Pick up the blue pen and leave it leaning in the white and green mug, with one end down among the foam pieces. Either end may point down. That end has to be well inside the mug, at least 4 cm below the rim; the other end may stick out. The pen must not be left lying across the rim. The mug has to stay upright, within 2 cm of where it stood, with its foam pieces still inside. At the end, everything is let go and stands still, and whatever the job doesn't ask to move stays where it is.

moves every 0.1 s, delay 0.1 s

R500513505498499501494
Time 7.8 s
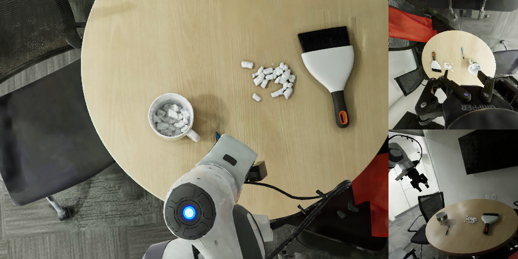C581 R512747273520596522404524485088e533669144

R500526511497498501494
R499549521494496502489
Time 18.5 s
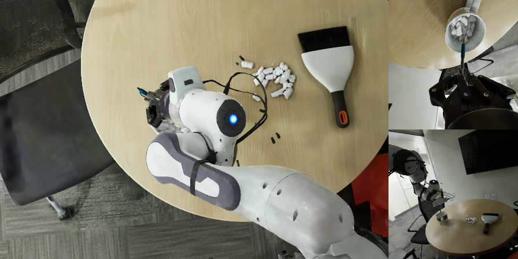C581 R466807323448580529451500413014e550693225

hold
hold
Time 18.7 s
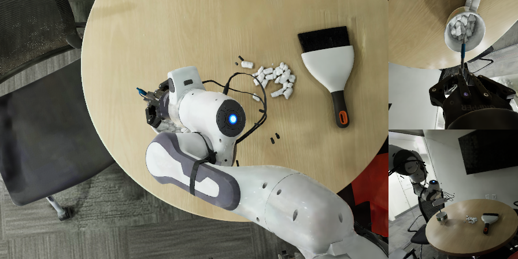C581 R466807323448580529451500413014e550693225

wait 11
R502506497
R503512496
R505521495
R506527496
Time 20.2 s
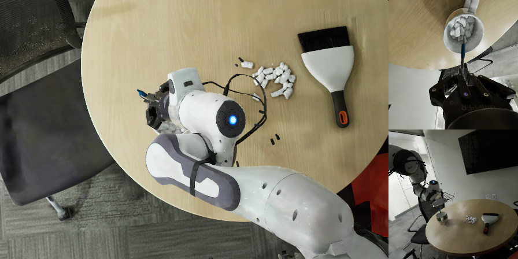C581 R466809321448581528451499413014e550694226

R505531498
R503534500
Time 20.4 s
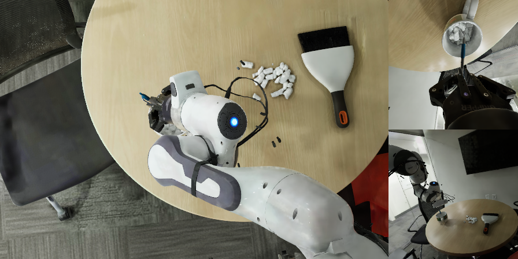C581 R468812320449581528451499413014e551695227

R501532502
R500529503
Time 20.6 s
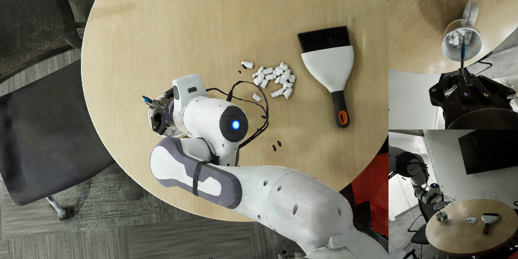C581 R469817319449582527451498413014e551697228

R499523504
R499519505
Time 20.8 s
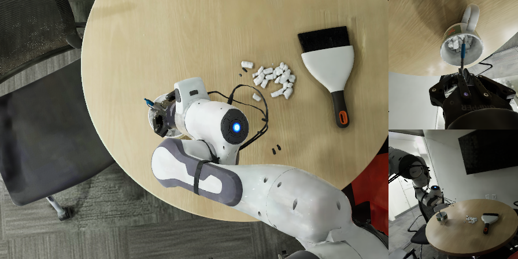C581 R469821319449582527450498413014e552699230

R499514505
R498511506
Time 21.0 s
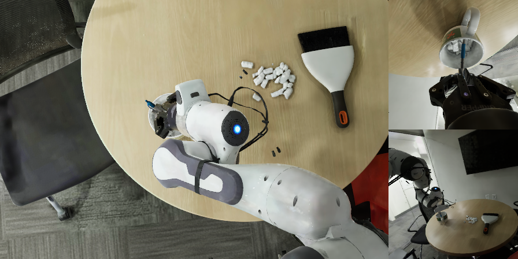C581 R470823318449581527450498413014e552700231

R497508507
R497506507
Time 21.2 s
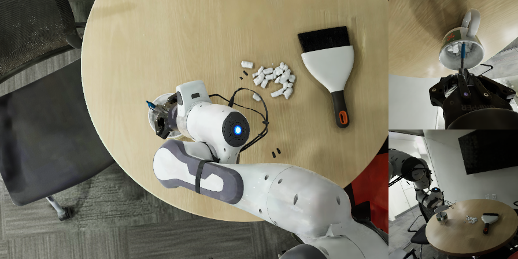C581 R470824318449581527450498413014e552701231

R497504507
R497504507
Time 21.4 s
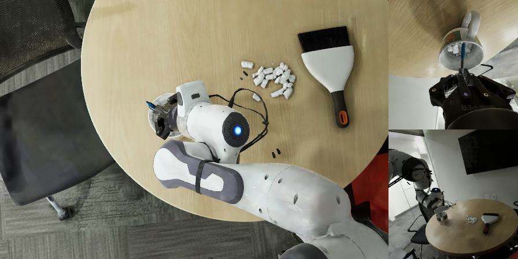C581 R470824318449581527450498413014e552701231

R497503507
R497503507
R497504506
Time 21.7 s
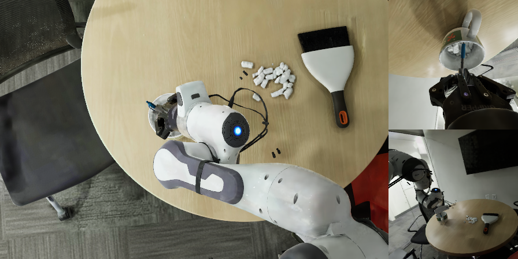C581 R470824319449581528451499413014e552702232

R497503505
R498502504
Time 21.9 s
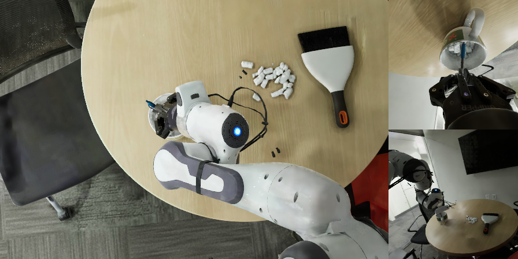C581 R469825320449581529451500413014e553703232

R499500502
hold
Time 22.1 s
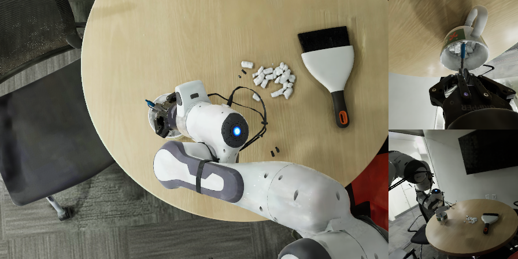C581 R469825320448580529451500413014e553704233

hold
R500498499
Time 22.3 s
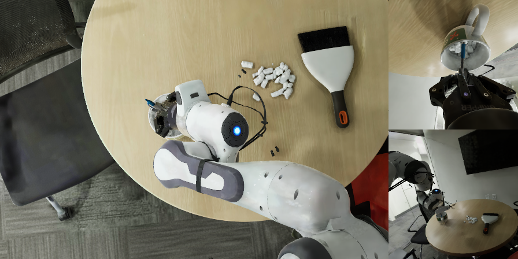C581 R469825320448580529451500413014e553704233

R500498499
R500498499
R500499499
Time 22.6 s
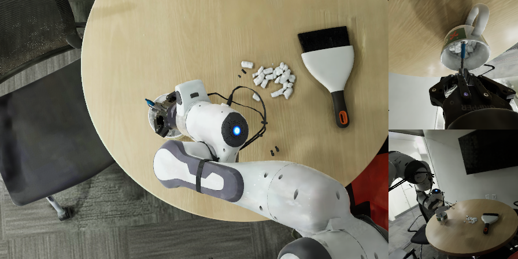C581 R469825320448580529451500413014e553704233

R501499499
R501499499
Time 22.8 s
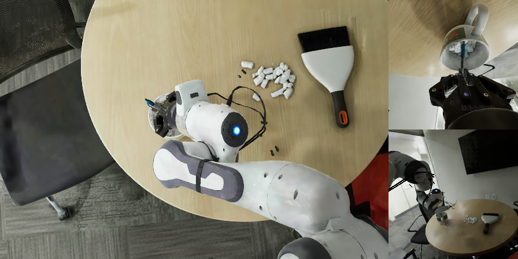C581 R469825320448580529451500413014e553704233

R501499499
R501499499
R501499499
R501499499
R501499499
R501499499
hold
R501500498
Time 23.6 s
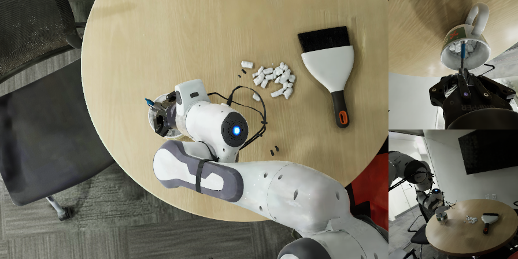C581 R469825321448580530450500413014e553704233

R501500498
R501501498
R501501497
R501500498499500499520
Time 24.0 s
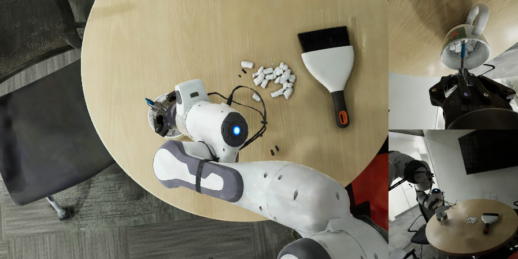C581 R469825321448580530451500413014e553703233

R501500498499500499520
R501499499499500500520
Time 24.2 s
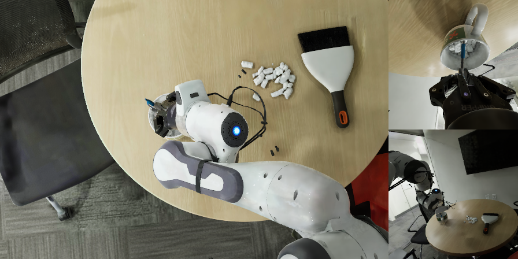C581 R469825320449580530450500413021e552703233

R500498499499500500512
R502490498499500500511
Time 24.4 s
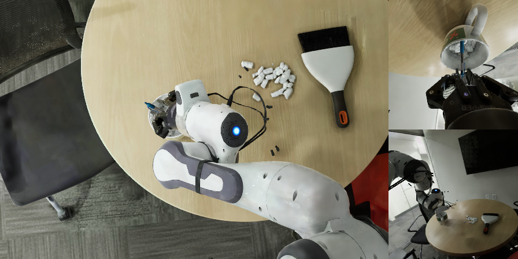C581 R469824320449581530450500413034e552703232

R504482497499500500508
R508464494499500500530
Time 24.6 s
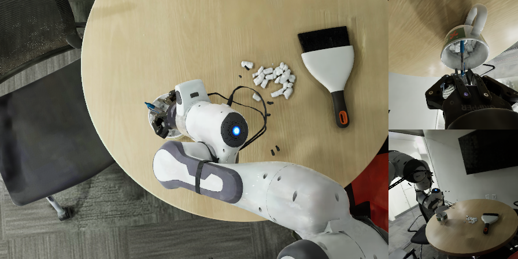C581 R469823321449581530450500413042e552702232

R511448491499500500523
R514439489499499500540
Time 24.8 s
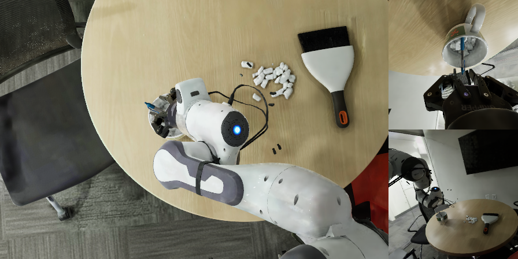C581 R470817321449581530450500413053e553698229

R517437487499499500534
R515449487499500500525
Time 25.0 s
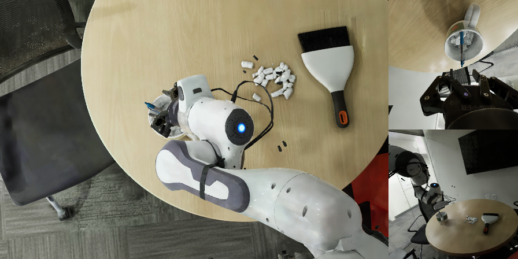C581 R472808320449581530450501413072e555693223

R512461488499500500515
R507477491499500501506
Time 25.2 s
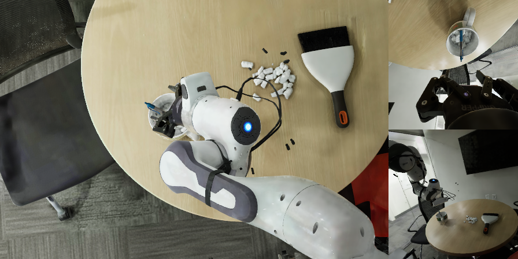C581 R474801318450581530451501413088e556688219

R502487495
R499492498
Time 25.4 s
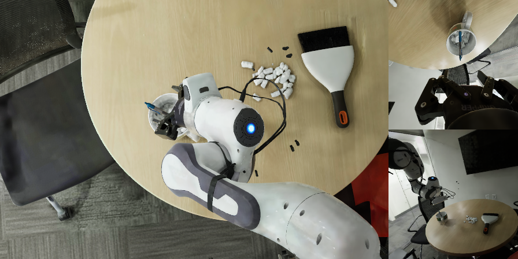C581 R475800317450582529451501413088e556686216

R498493500
R497493501
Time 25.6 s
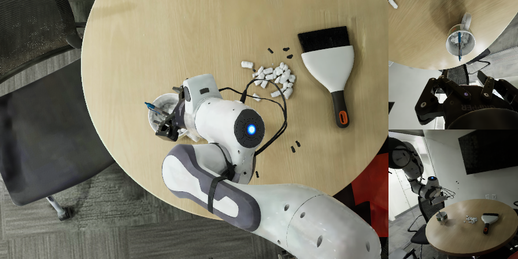C581 R476800316450582529451501413088e556686216

R497492502
R498493503
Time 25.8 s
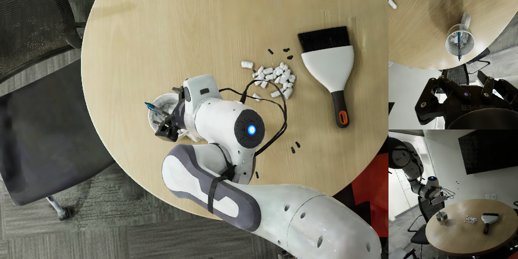C581 R475799316450581529450500413088e556686216

R499496502
R500498502
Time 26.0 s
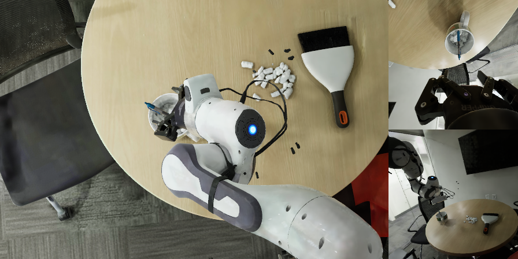C581 R475798316449581529449499414088e557686215

R500499502
R499500502
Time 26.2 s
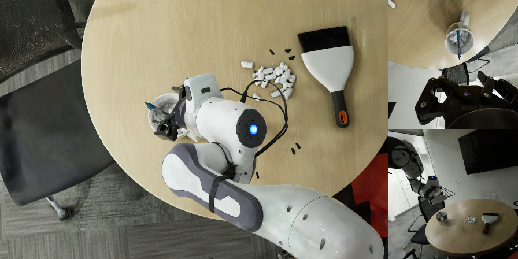C581 R475798316449581529450499414088e557686215

R499500502
R499500502
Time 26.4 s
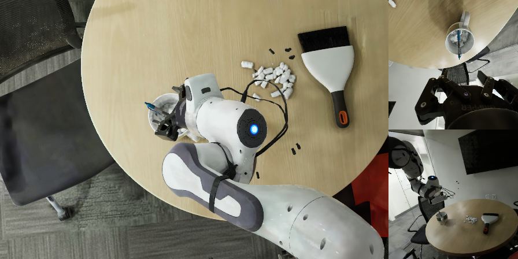C581 R475798316449581529450500413088e557686215

R499500502
R499500502
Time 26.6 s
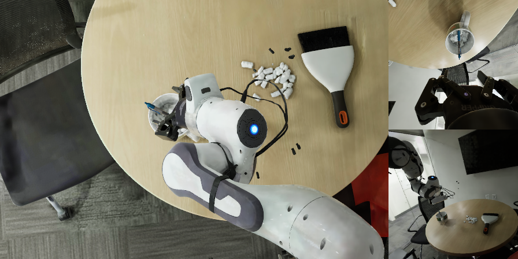C581 R475798316449581529451500413088e557686215

R499500502
R499501501
R499501501
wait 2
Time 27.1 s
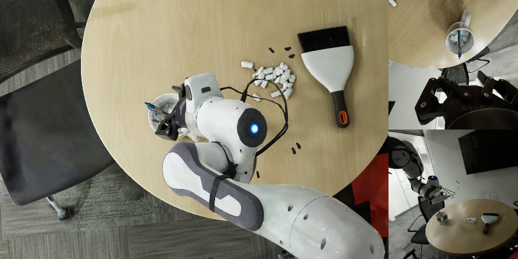C581 R475798317449581529451500413088e557686215

hold
hold
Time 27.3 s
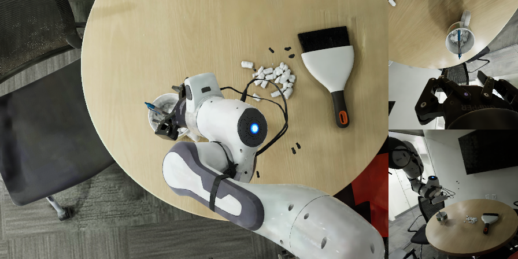C581 R475798317448581529451500413088e557686216

hold
hold
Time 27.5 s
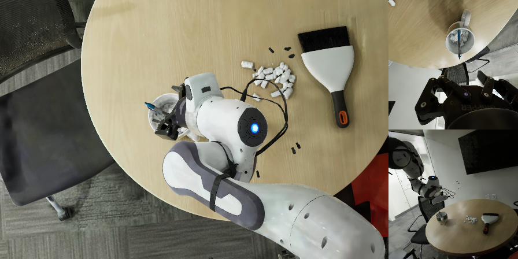C581 R475798317448580529451499413088e557686216

hold
hold
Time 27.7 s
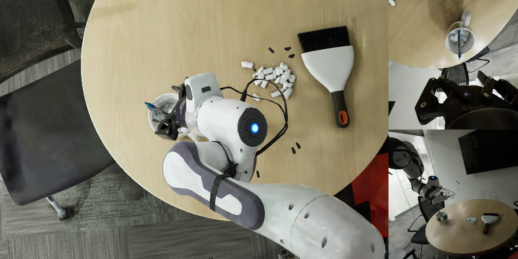C581 R475798317448580529451499413088e557686216

hold
hold
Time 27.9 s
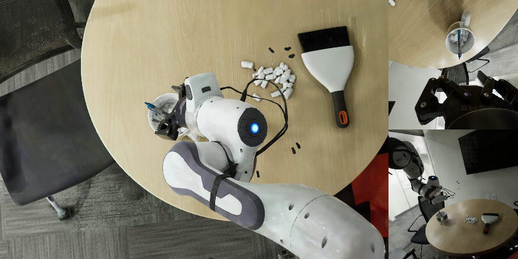C581 R475798317448580529451499413088e557686216

hold
hold
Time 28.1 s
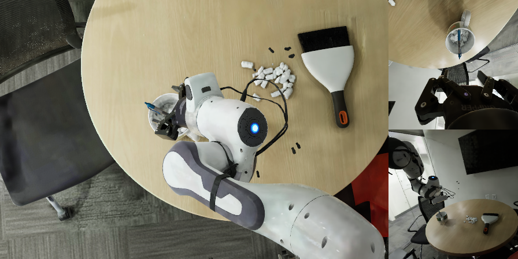C581 R475798317448580529451499413088e557686216

hold
hold
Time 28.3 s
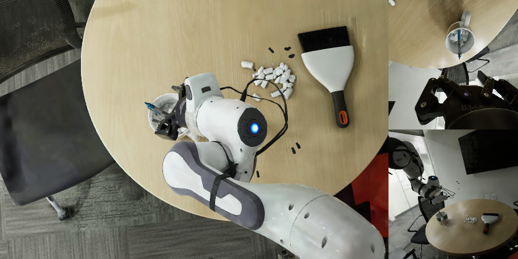C581 R475798317448580529451499413088e557686216

hold
hold
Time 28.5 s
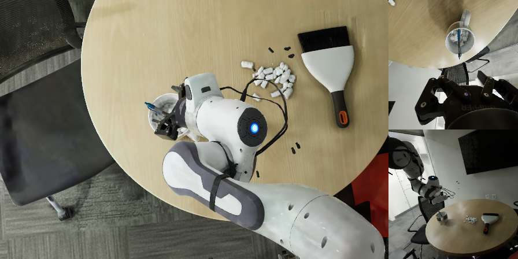C581 R475798317448580529451499413088e557686216

done
